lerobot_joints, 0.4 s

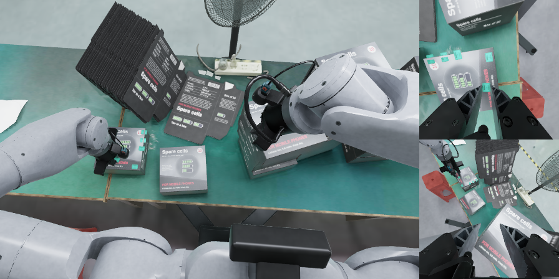R joints -125 49 152 -125 146 56 -20, 308 -9 407, 23 30 -93, 86 -52 5, 37. L joints 123 20 -83 -109 -16 10 -45, 281 402 105, 1 1 -100, -99 11 -1, 14. Camera 70 79 960, 33 3 -94, 8 -100 0
{"right_j1.pos": -124.6, "right_j2.pos": 48.9, "right_j3.pos": 151.9, "right_j4.pos": -125.1, "right_j5.pos": 146.2, "right_j6.pos": 56.3, "right_j7.pos": -20.4, "right_grip.pos": 48, "left_j1.pos": 123.3, "left_j2.pos": 20.3, "left_j3.pos": -82.9, "left_j4.pos": -108.5, "left_j5.pos": -15.7, "left_j6.pos": 10.5, "left_j7.pos": -44.5, "left_grip.pos": 18}

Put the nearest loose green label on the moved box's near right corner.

{"right_j1.pos": -124.6, "right_j2.pos": 48.9, "right_j3.pos": 151.9, "right_j4.pos": -125.1, "right_j5.pos": 146.2, "right_j6.pos": 56.3, "right_j7.pos": -20.4, "right_grip.pos": 46, "left_j1.pos": 123.9, "left_j2.pos": 20.5, "left_j3.pos": -84.2, "left_j4.pos": -110.7, "left_j5.pos": -16.5, "left_j6.pos": 13.0, "left_j7.pos": -44.4, "left_grip.pos": 16}
